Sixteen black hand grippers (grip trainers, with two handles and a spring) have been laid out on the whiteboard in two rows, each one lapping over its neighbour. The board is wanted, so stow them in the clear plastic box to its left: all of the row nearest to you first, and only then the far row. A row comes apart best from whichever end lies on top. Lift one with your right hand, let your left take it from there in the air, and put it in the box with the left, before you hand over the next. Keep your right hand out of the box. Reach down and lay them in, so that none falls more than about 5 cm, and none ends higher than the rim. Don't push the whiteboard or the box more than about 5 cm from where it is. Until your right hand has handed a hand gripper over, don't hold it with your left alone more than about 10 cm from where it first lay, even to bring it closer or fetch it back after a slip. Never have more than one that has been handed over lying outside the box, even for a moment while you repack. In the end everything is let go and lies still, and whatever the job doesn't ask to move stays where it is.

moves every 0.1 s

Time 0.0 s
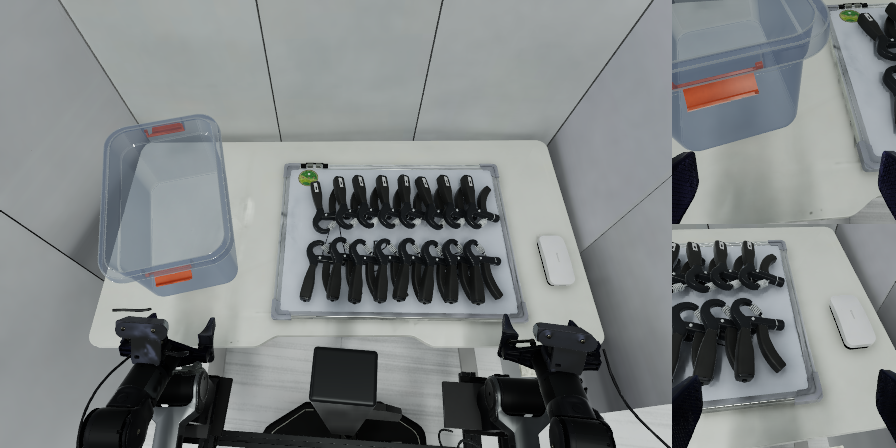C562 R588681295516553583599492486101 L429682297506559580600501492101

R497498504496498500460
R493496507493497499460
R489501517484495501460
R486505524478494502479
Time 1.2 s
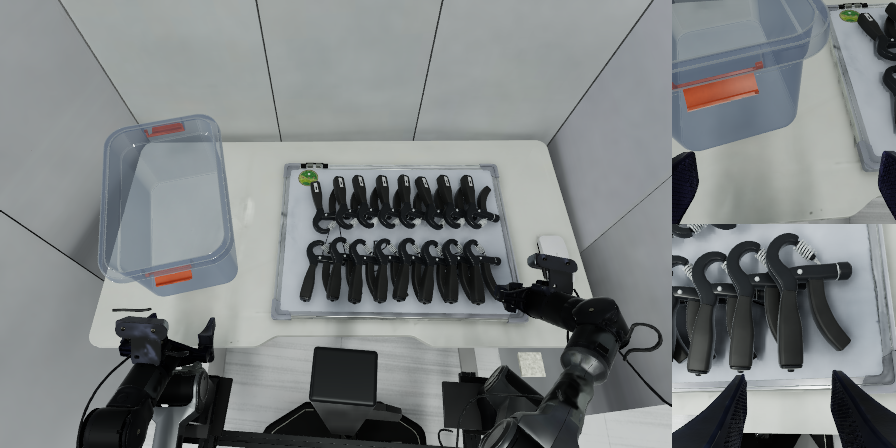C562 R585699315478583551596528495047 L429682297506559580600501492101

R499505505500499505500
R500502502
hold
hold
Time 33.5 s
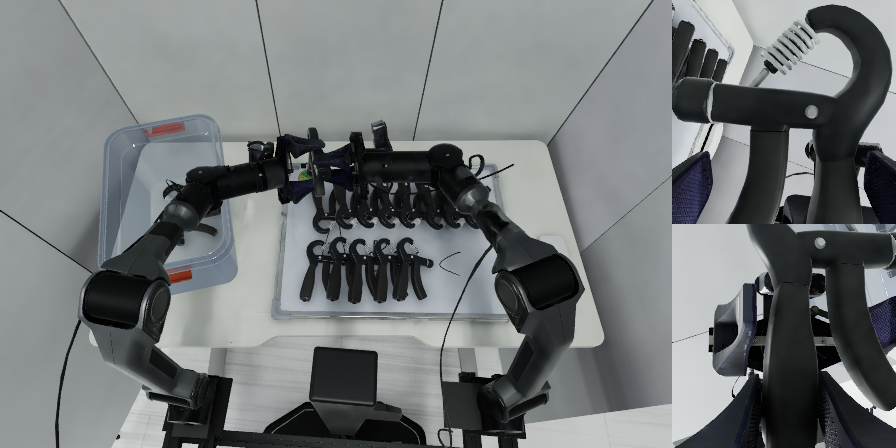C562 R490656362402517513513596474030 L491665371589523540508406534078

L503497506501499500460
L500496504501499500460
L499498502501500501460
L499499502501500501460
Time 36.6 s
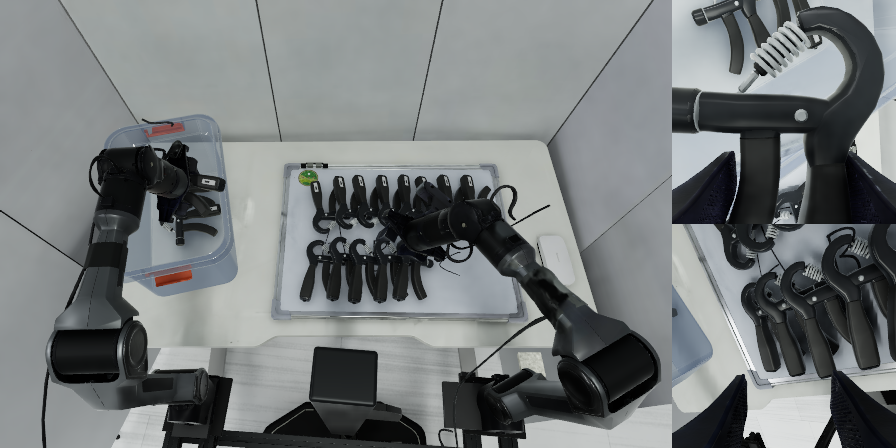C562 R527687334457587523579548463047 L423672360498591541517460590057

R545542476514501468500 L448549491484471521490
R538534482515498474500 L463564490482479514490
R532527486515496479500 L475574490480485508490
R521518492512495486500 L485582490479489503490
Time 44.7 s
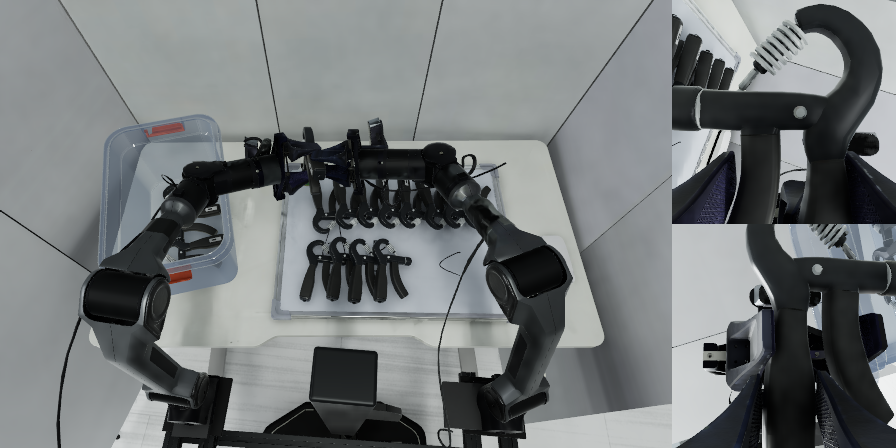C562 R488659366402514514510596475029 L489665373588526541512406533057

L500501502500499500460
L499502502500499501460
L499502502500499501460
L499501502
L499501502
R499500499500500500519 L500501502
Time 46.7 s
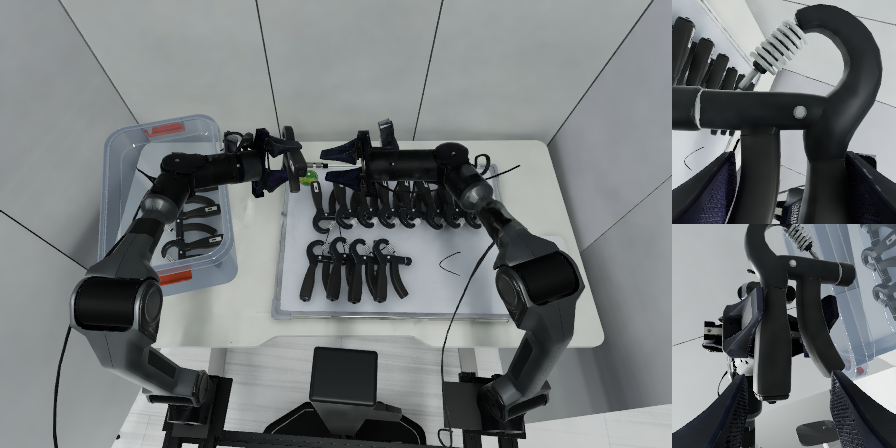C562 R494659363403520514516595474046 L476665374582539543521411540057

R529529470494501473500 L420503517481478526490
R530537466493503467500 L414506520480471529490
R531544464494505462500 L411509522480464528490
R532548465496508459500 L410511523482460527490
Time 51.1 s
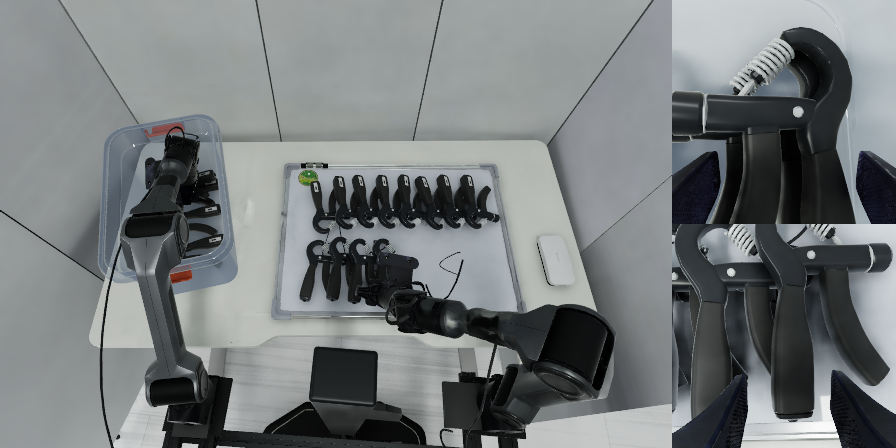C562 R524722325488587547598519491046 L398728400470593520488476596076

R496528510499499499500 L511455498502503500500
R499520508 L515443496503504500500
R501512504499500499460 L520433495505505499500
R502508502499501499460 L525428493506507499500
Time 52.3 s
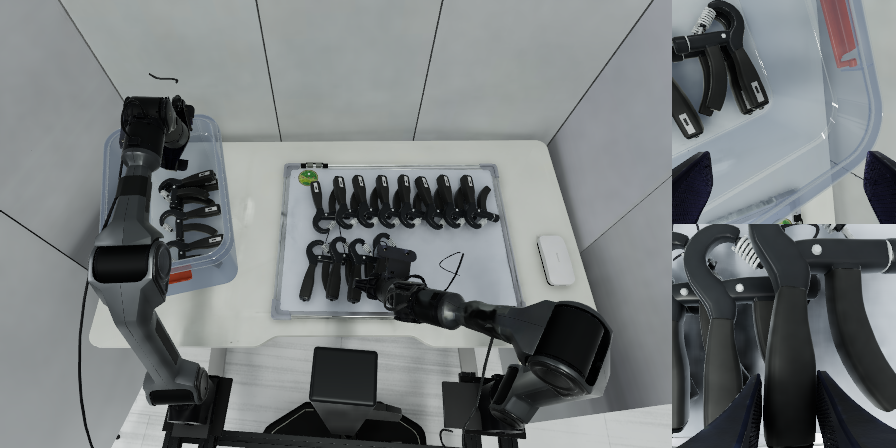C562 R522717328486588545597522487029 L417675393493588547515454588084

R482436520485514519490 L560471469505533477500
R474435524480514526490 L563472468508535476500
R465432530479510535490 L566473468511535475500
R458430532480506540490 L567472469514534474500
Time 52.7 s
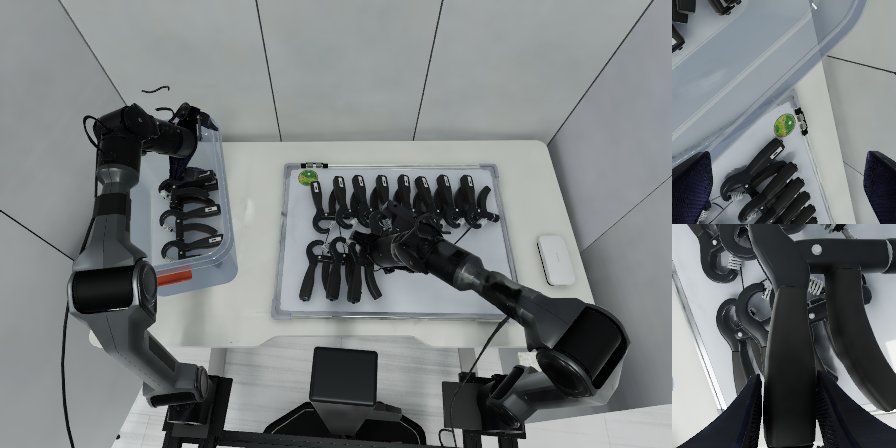C562 R514697338465588532582545465029 L434669383532582548530443577084

R454430534483499544490 L568473470517532472500
R453429535486495547490 L569472470519529470500
R453426536493491550490 L568472470521525469500
R454423537497490552490 L566472470522522468500
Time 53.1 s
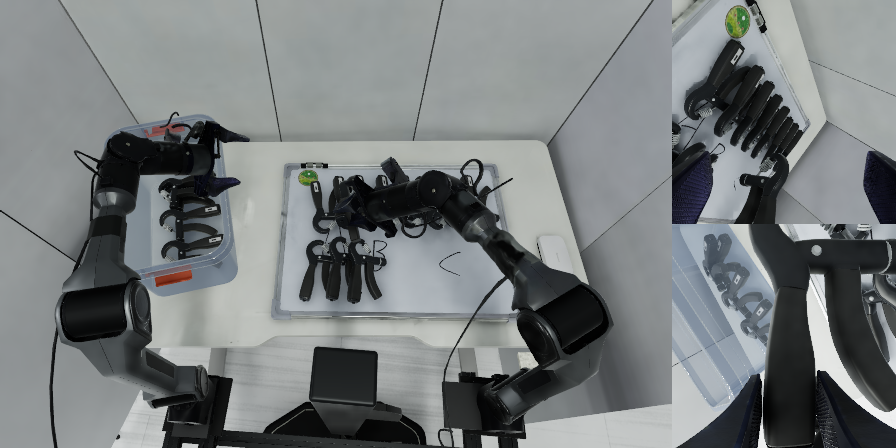C562 R500677351425563519552574457029 L453665373568558544527423558084

R462427535503491548490 L555473473521516471500
R469432532505493545490 L546473477520511474500
R479446523506495534490 L535476483516507481500
R486457516506496526490 L528478487513505486500
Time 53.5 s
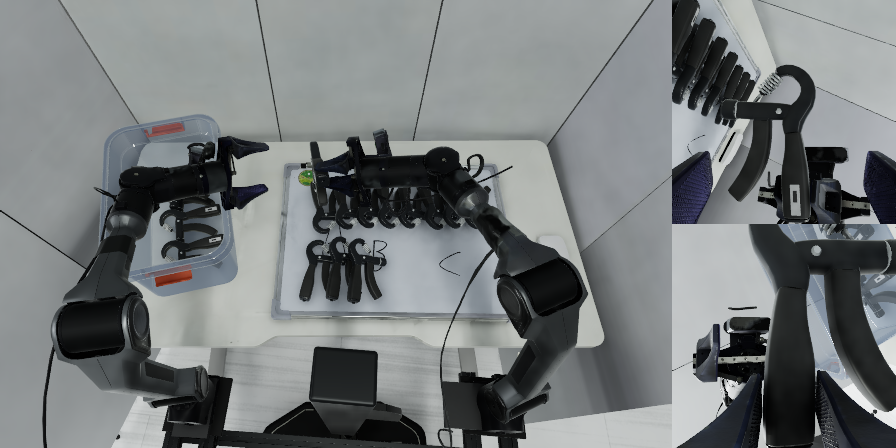C562 R490661362405526517518591462029 L465662367583532545511411543084

R493470507505497516490 L518481491509504491500
R497478502504498510490 L513483493506503494500
R499483499503498506490 L510484494505503496500
R500485499502498504490 L509484494504503497500
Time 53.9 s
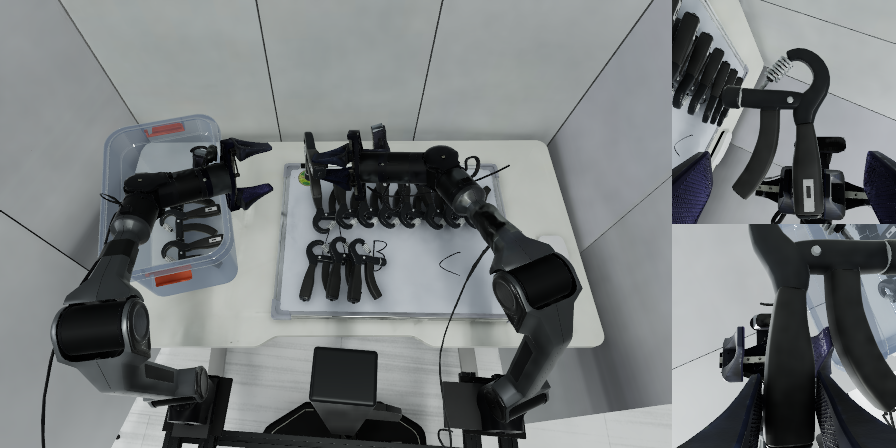C562 R489658364403519518511592463029 L466662366584528546508409541084

R500486498502498504490 L509485494504503497500
R500486498502498504490 L509485494504504497500
R500489498502499504490 L508487495504503497500
R500492499 L506490496503503498500
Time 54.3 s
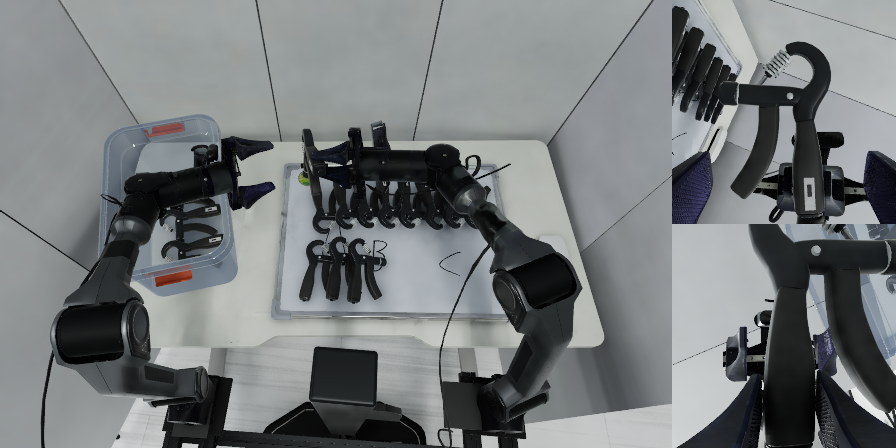C562 R489656364403516517509593465029 L467659366585526546507408539084

R500495500 L504493496502502499500
R500497499 L502496497
L501498499
hold
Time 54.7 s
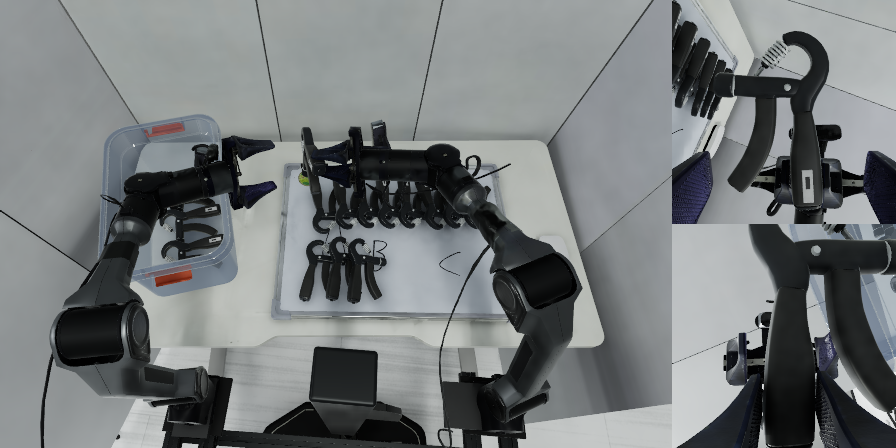C562 R489655364402515517508593465029 L468658365586524545506407537084

hold
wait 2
L507503504499501500500
L514505507498501499500
L528509514497501499500
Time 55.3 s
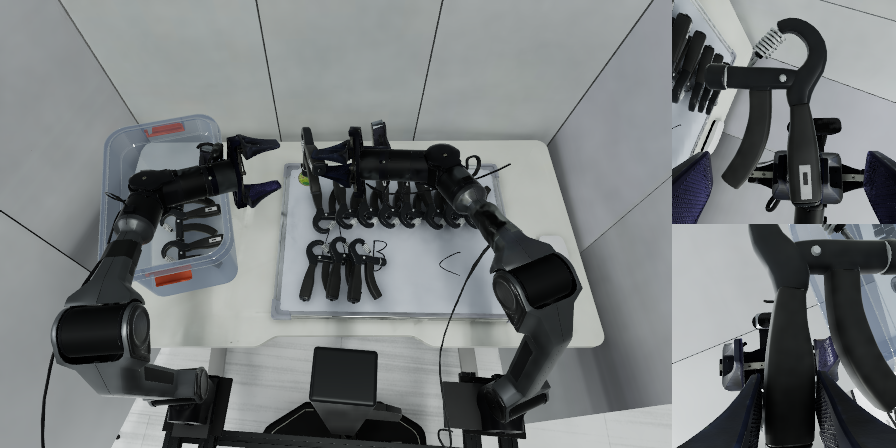C562 R489655364402515517508594465029 L472657365588523542507407536084

L537516522496499499500
L540518525495498499500
L538518525496497500500
L526515521497497500500
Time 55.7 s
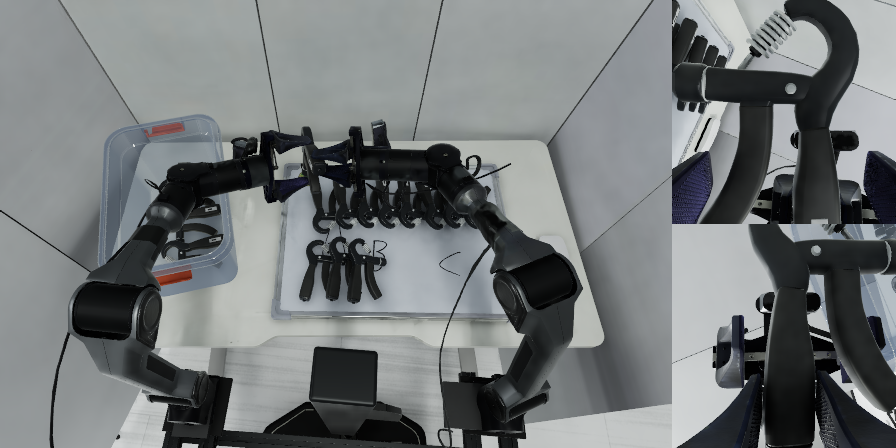C562 R489655364402514517508594466029 L486661370589523540507408539084

L516512517498497500500
L506509512498497501460
L501508509499497501460
L499507507499497501460
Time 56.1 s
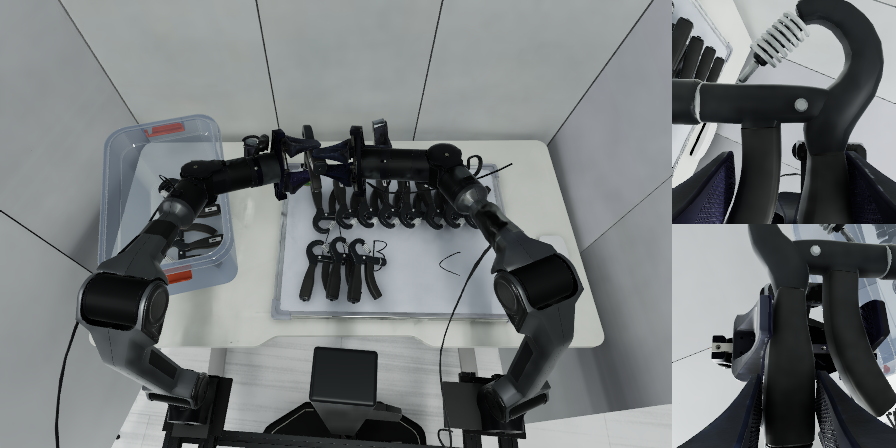C562 R489654364402514517508594467029 L489662372588523540506408539058

R500502501 L498507506499498501460
R500502501 L498507506499498501460
R500502501 L498506505499498501460
R500502501 L498506505
L498506505
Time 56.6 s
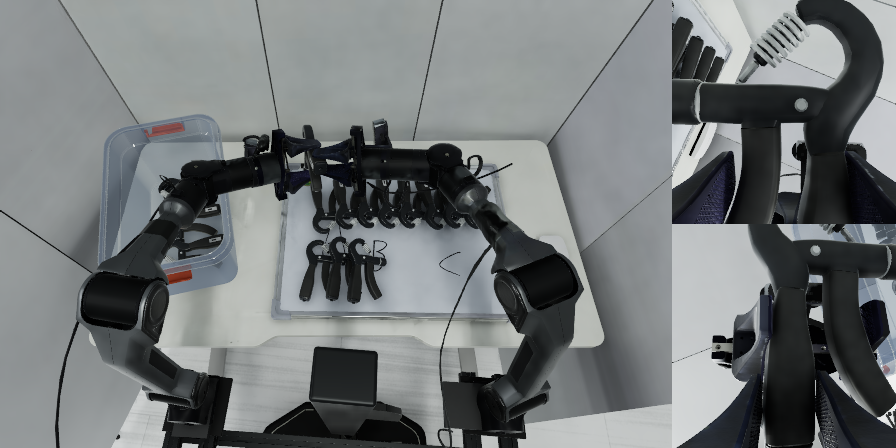C562 R489654364403514517508594467029 L490662372588523540506408540058

R500501501499500499519 L498505503
R500501500499500500519 L498504503
R499500500500500500516 L498503503
L499499498
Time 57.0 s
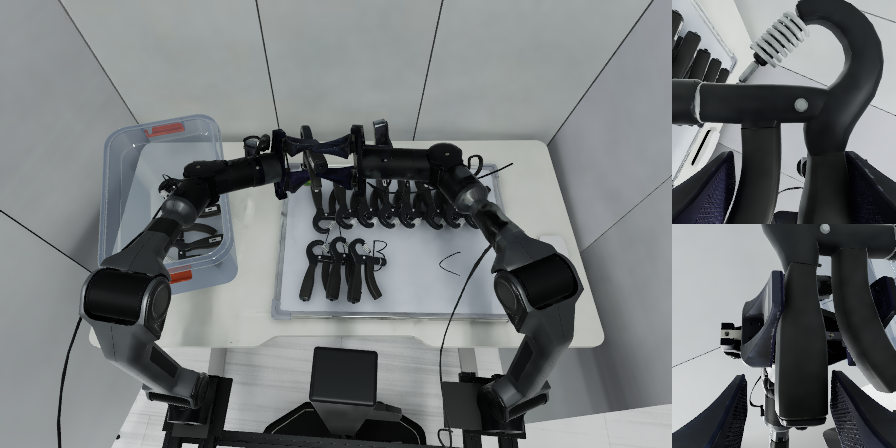C562 R490654364403514517507593464047 L489665374587525543506409541058

L501495495
L501495495
L501495495
L501496495
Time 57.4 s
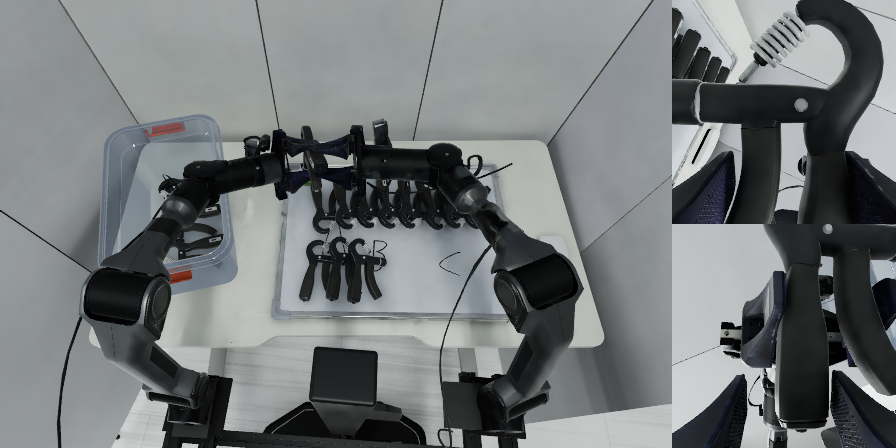C562 R489654364403514517507594466047 L489665374587525542506409541058

L501496496
R504501500 L495495496
R508500499 L489495496500500501490
R514502496499499497500 L473496495497498506490
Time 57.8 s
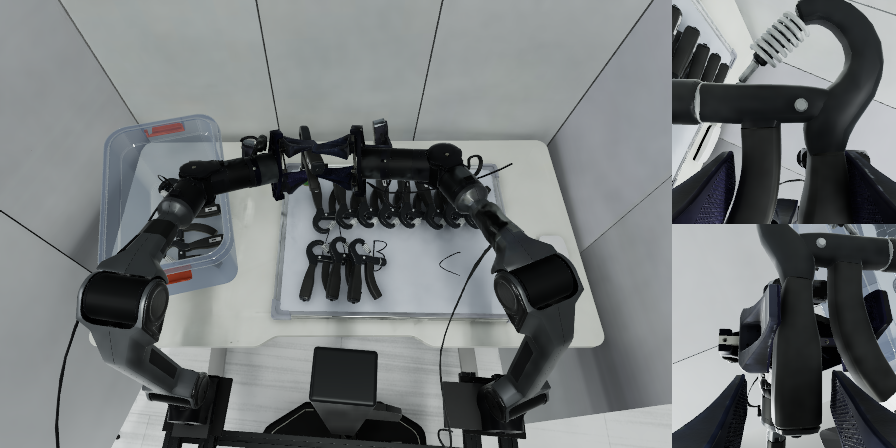C562 R490654364403514517508594466047 L487663373587526542508409540058

R519505491498498494500 L461498495494496510490
R523514483496498487500 L442502497489491518490
R523523476495497480500 L428504500486487525490
R521535469494498471500 L417507504483479531490
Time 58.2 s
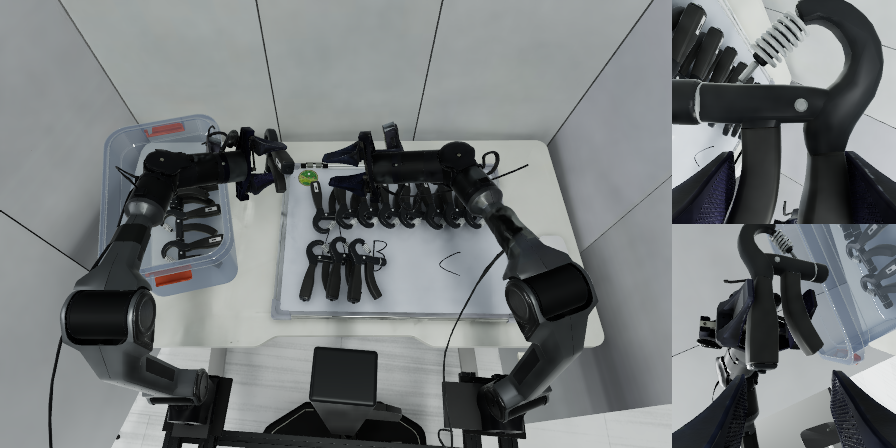C562 R495656360404524515518592465047 L471663372579543544520415548058

R520544465494499465500 L411510506481474534490
R520550464495501460500 L409514508480467533490
R519554463498502458500 L408517509481464533490
R521554464502504457500 L410520508483461532490
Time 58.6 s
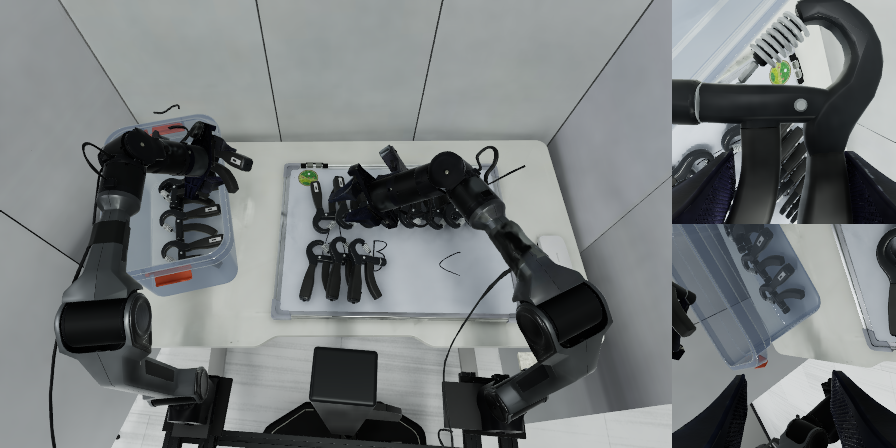C562 R501671345425566510559572462047 L440668373535580549530441575058

R522554466505504458500 L411522510485459531490
R523552469511504459500 L419530510486461528490
R523550471515502461500 L428534511487464527490
R522546474520499464500 L445547510486471521490
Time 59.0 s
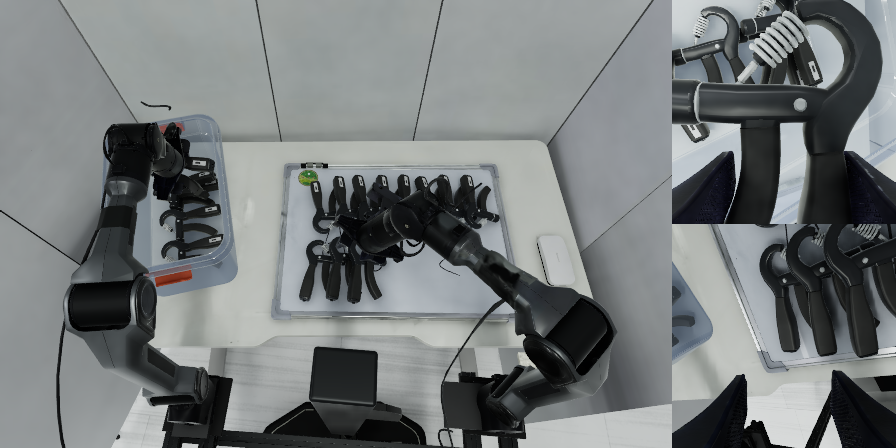C562 R507688331463591517586541469047 L415678375488592538511464592058

R521541476523496468500 L457557509484477515490
R516532482523494475500 L472571507482484507490
R512524486522493481500 L482580505480488502490
R508516492517494488500 L487582504481490500490
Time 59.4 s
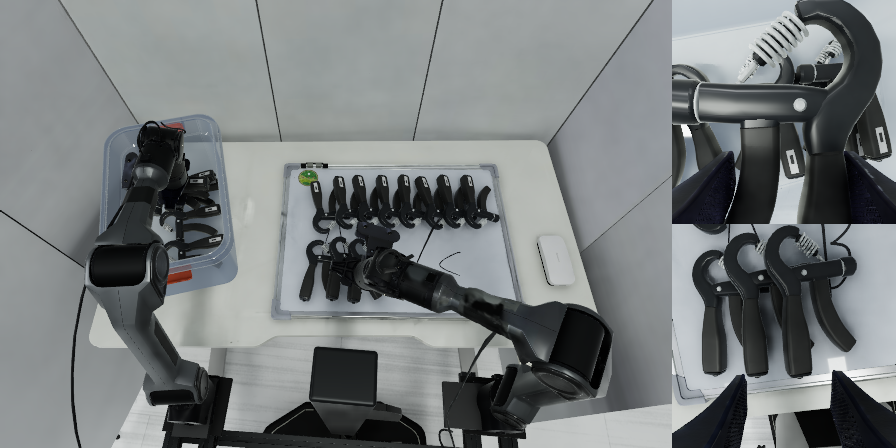C562 R512698323489593535597518484047 L407701376476596513497486599058

R505511496513495492500 L488579503482490499490
R503505500508497496500 L490566502487492500490
R502502502505499499500 L491555502491494501490
R501501502 L494539503496496501490
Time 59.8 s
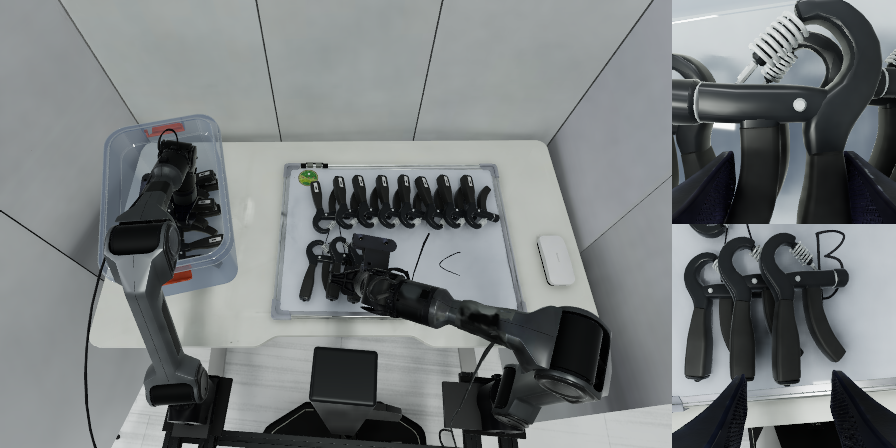C562 R512700322492590542598514489047 L405722374476597494489504599058

R501501502 L495528506
R501501502 L496518507
R501501502 L496514506503499502490
L496511504
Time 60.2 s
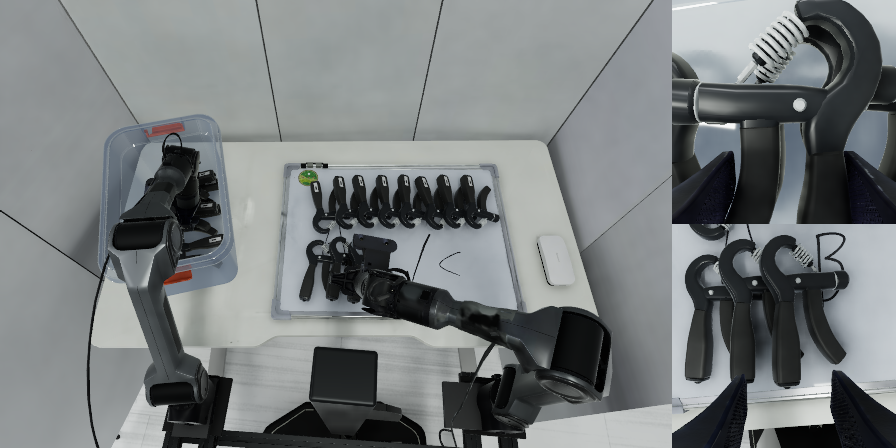C562 R513700323492590543598514489047 L404727375476597494488503599058

L496509503
L497508503
L497507503
L498506502
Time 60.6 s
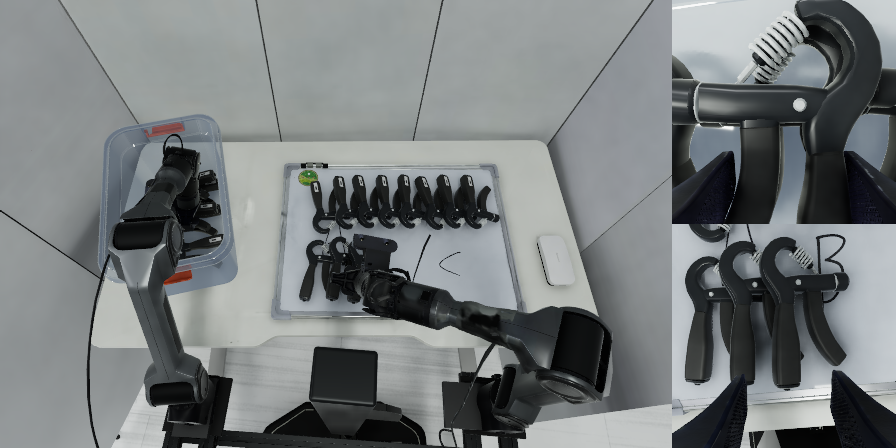C562 R513700323492590544598514489047 L404727375476597495487502599058

L498505501
L498505501
L498504501
L498504501
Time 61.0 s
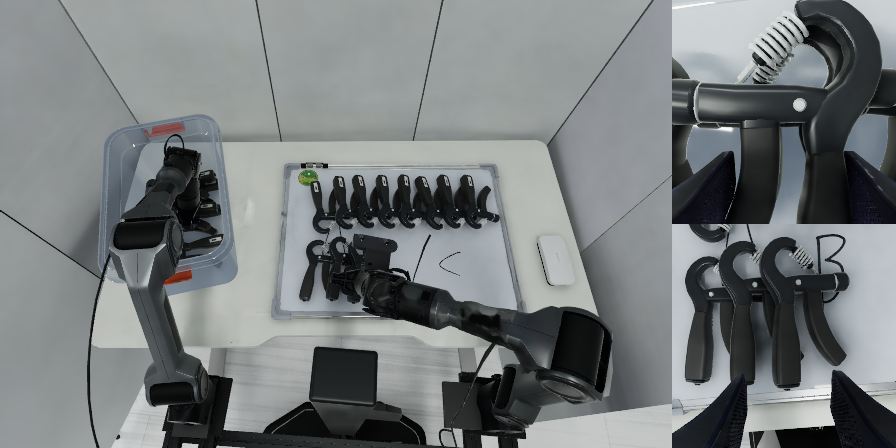C562 R513700323492590544598514489047 L404727375475597495487502599058

L499504500
R499508500500500499500 L500502500
R498515501501500498500 L500500501
R495531503503500497500 L500500500500500500520
R493545505504500496500 L500499500500500500520
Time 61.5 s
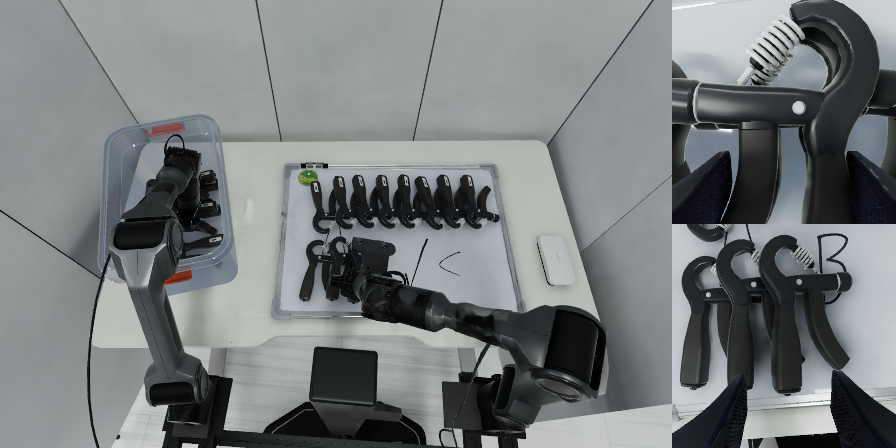C562 R512705323493589546598513489047 L404728375475597495487502599069

R492555507503500495500 L500499500500500500514
R492558509503499496500 L502497500
R493549510 L502492499
R495540510 L502489499
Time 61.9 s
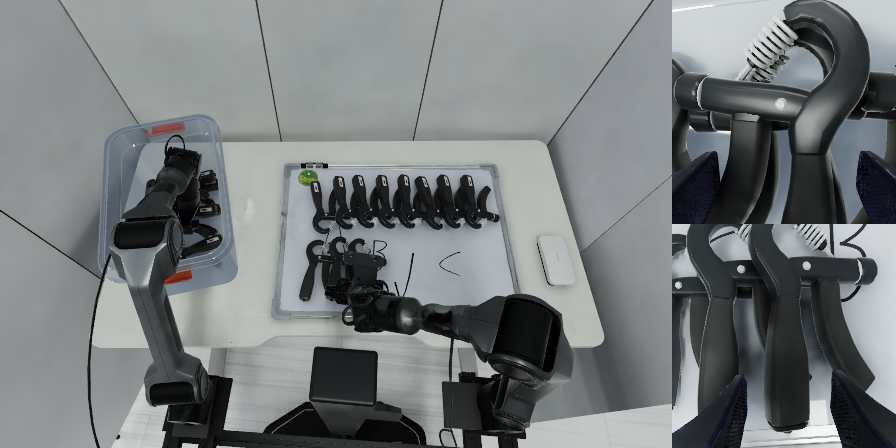C562 R510721326495587549599511490047 L403728376474596495487502599076

R498527509 L504478501502501499500
R500520508 L506466502503502499500
R502513505499501499460 L509448503507503500500
R503509503499501498460 L513435503510505501500
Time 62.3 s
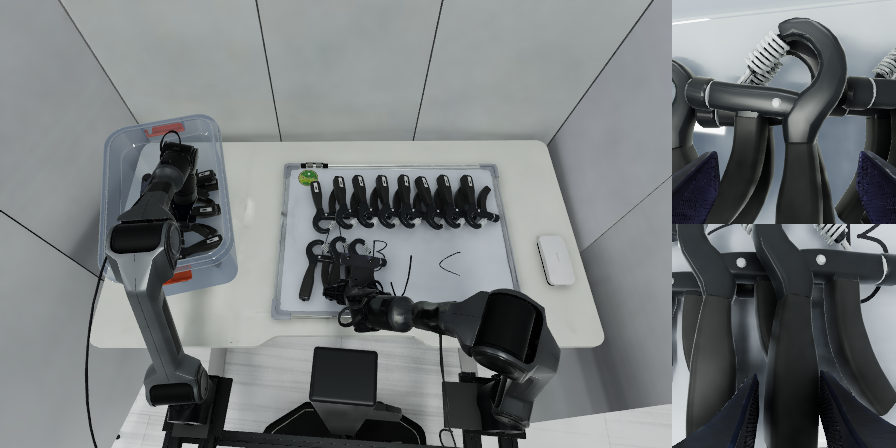C562 R508726328494587549599511491032 L404720377473596500488497599076

R503506502499501498468 L518425503514507501500
R503506502499501498471 L522421503516509502500
R503500501499501498471 L524420501518510502500
R503495501499501498471 L524421499518510501500
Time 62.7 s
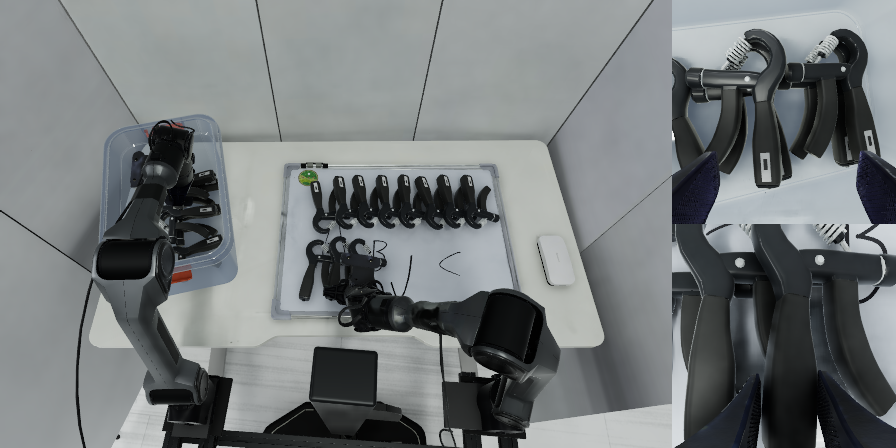C562 R509726328494587549599511492030 L409696379472594521496477597076

R504481501499501499490 L528428496517513497500
R503468501499502500490 L532433494515516493500
R501453506494507506490 L540441491513523486509
R499444511489510510490 L548447489512528481509
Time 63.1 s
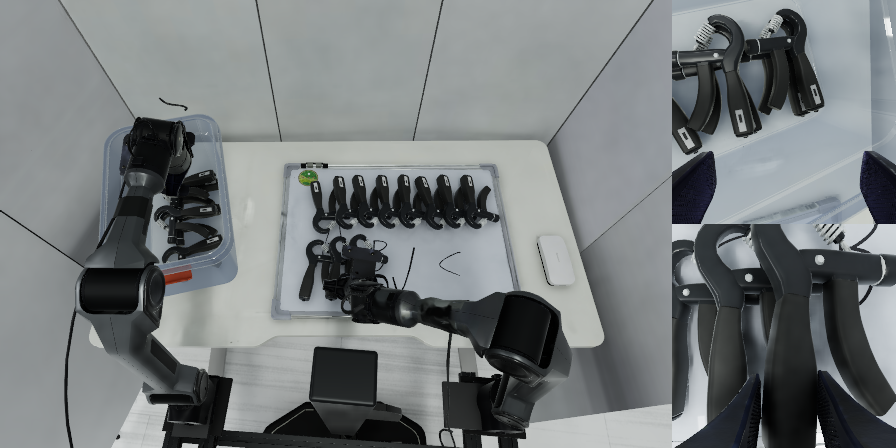C562 R508717328493589545598514488030 L418678377485591539510463592082

R493439519482511519490 L555452487513533478500
R487438523477511526490 L557453487514535477500
R478435529476506535490 L559458486516537477500
R473431532477502542490 L561462486518538476500
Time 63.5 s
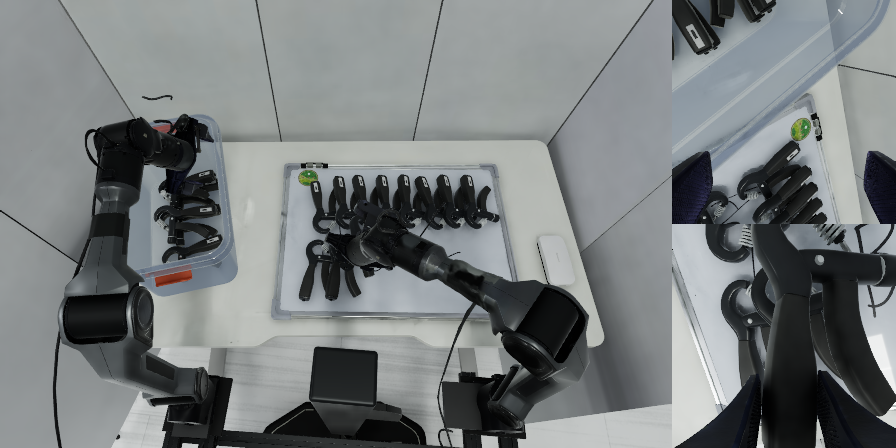C562 R505699338471592525588536468030 L433666374523584548529447579084

R469427534484496547490 L564469484520537475500
R467425535489493550490 L565472484522536473500
R467427535496491551490 L565476483523532471500
R468426536501491552490 L565477484524529469500
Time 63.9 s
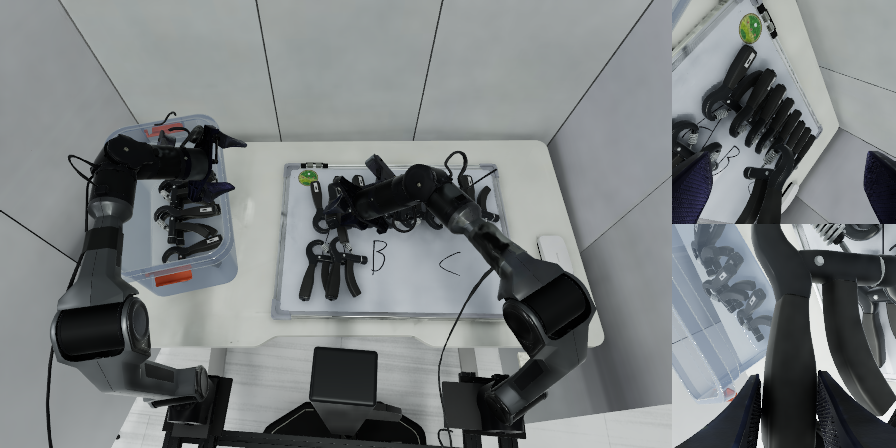C562 R497680349431571514563569464030 L450663369559567546535428560084

R473430535506493548490 L556478486524521471500
R479434533508496544490 L546478489523515474500
R486447524508498534490 L533478492519509480500
R491458516507498525490 L525479493516506485500
